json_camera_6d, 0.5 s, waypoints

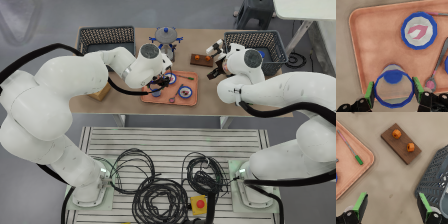R 246 -213 1146, -18 -6 98, 80 -58 11, 81. L -62 -129 1162, 2 29 96, 99 10 -5, 65. Camera 1047, 1 -45 -89
{"right": {"position": [0.246, -0.213, 1.146], "rotation": [-0.567, -0.810, -0.150, 0.804, -0.584, 0.110], "gripper": 0.081}, "left": {"position": [-0.062, -0.129, 1.162], "rotation": [0.105, -0.953, 0.283, 0.994, 0.096, -0.046], "gripper": 0.065}}

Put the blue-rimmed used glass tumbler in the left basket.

{"right": {"position": [0.246, -0.213, 1.146], "rotation": [-0.567, -0.810, -0.150, 0.804, -0.584, 0.110], "gripper": 0.081}, "left": {"position": [-0.077, -0.162, 1.122], "rotation": [0.098, -0.954, 0.283, 0.995, 0.090, -0.043], "gripper": 0.025}}
